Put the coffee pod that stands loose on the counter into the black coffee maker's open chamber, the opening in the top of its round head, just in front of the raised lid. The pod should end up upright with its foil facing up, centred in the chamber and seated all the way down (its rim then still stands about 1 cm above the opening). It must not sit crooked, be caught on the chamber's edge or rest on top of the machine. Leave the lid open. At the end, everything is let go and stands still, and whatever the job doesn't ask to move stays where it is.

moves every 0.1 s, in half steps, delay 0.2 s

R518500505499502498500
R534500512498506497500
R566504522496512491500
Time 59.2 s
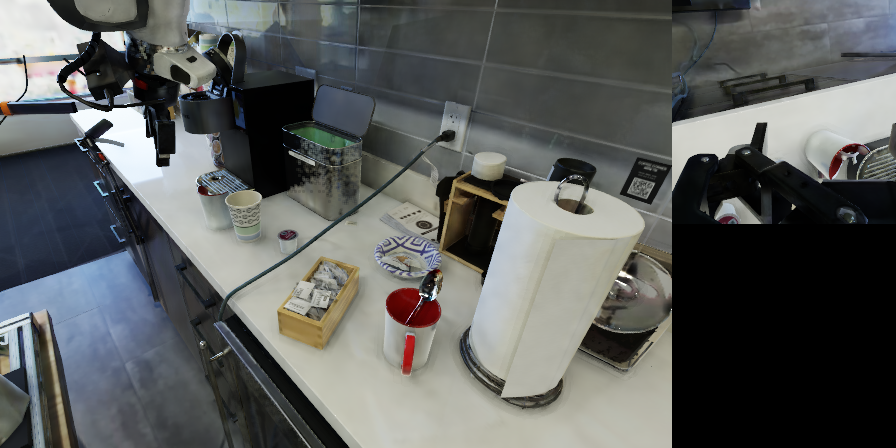C532 R416565415470594517451470581088e354479320

R598506530494520487500
R629516538489530479500
R651524546484538475500
R658540550482546471500
R659554555479550468500
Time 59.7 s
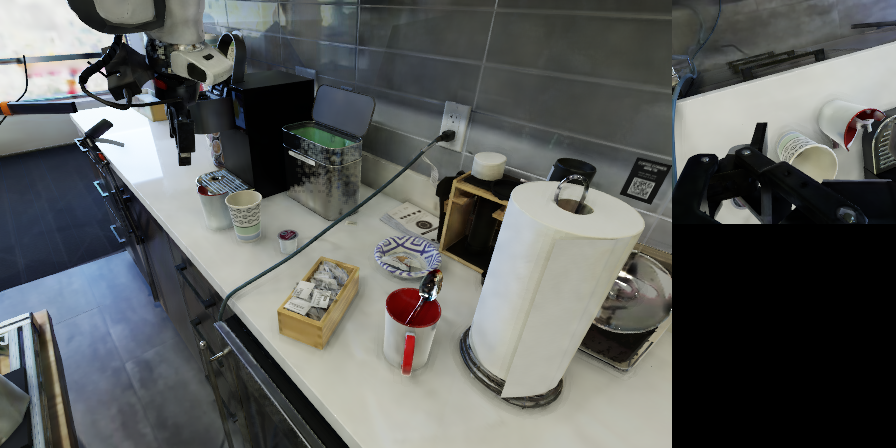C532 R431567419481597518459476588088e359479325

R649574554481552467500
R641590552481552467500
R622606545482550469500
R609616540483546470500
R584614531487538475500
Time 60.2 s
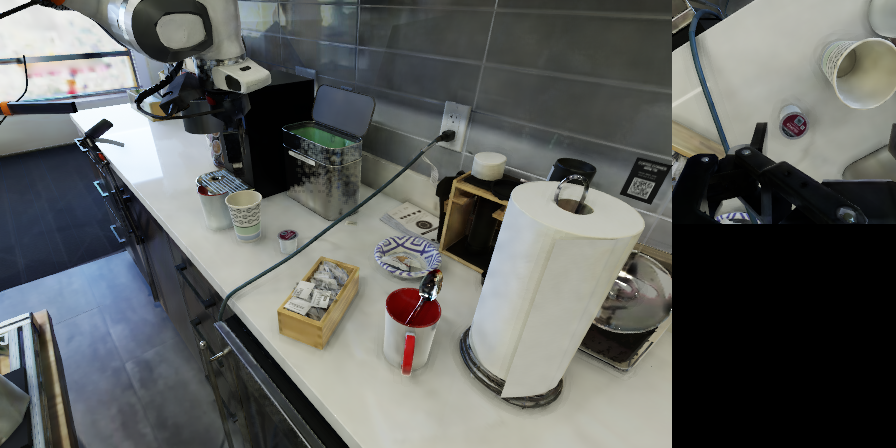C532 R457581427507599508486493599088e372480339

R568608528491532479500
R551590520496522486500
R540572517498516489500
R528548513498508494500
R523528509500506496500
